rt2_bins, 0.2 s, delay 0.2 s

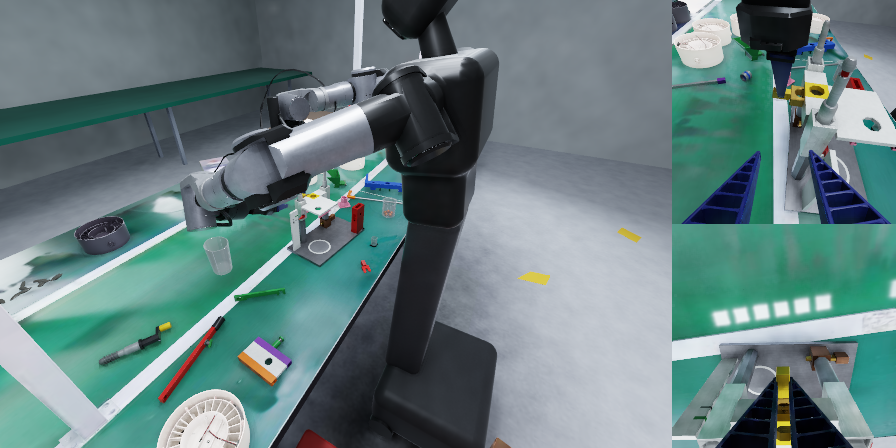R 389 38 156, 0 1 -100, -13 -99 -1, 12. L 391 152 170, -9 -92 -39, -99 5 13, 46. Camera -163 769 644, 41 -72 -56, -87 -50 0

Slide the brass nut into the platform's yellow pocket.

0 124 129 129 128 128 128 255 128 128 128 128 128 128 142
